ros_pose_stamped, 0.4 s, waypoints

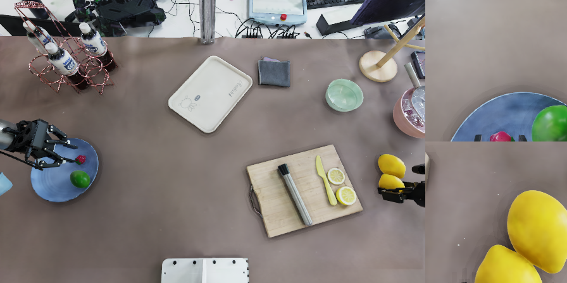R 335 -627 29, 33 7 -94, 22 -98 1, 88. L 444 439 72, -1 -46 -89, -100 1 1, 43. Camera 212 -14 816, 35 -2 -94, -1 -100 1
right_pose: {position: {x: 0.3345, y: -0.6274, z: 0.0294}, orientation: {x: -0.979, y: -0.108, z: -0.171, w: 0.016}}
right_gripper: {position: 0.0876}
left_pose: {position: {x: 0.4439, y: 0.4387, z: 0.0716}, orientation: {x: 0.682, y: -0.691, z: 0.166, w: 0.172}}
left_gripper: {position: 0.0429}

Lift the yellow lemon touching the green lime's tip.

right_pose: {position: {x: 0.3346, y: -0.6287, z: 0.0292}, orientation: {x: -0.979, y: -0.109, z: -0.170, w: 0.017}}
right_gripper: {position: 0.0472}
left_pose: {position: {x: 0.4439, y: 0.4390, z: 0.0719}, orientation: {x: 0.684, y: -0.690, z: 0.166, w: 0.171}}
left_gripper: {position: 0.0425}
